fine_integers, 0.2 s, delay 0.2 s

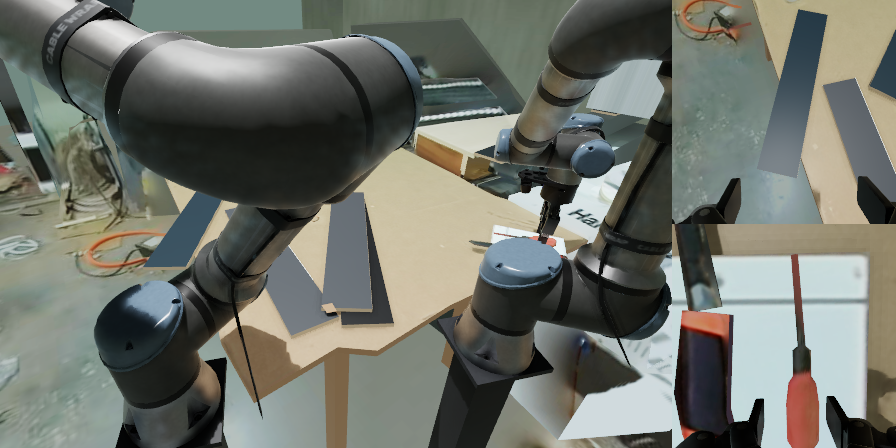R 260 -618 48, -1 0 -100, 79 -61 -1, 50. L 371 369 403, 46 -1 -89, 3 -100 3, 88. Camera -401 111 584, 83 -18 -53, -22 -98 0
26028,-61808,4824,-28158,-13784,62,5032,37072,36904,40288,30294,551,7439,8758

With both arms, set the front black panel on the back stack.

26094,-61850,8816,-28185,-13797,33,5001,37072,36905,40288,30294,551,7439,8760
